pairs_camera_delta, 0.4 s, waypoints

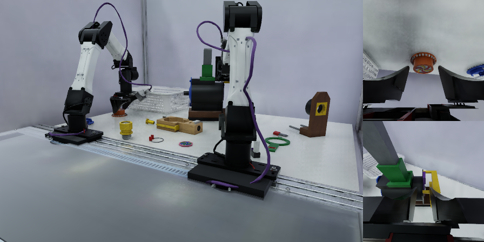R 190 -192 1154, 7 -15 99, 100 1 -7, 36. L -310 -60 1321, 0 97 24, -31 23 -92, 86. Camera 284, 0 -97 -23

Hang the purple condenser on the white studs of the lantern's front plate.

R: position x=+8 y=-37 z=-13 rotation rx=+4.9 ry=+1.7 rz=-0.5 grip=+1 | L: rotation rx=+0.0 ry=-0.1 rz=-0.1 grip=+1
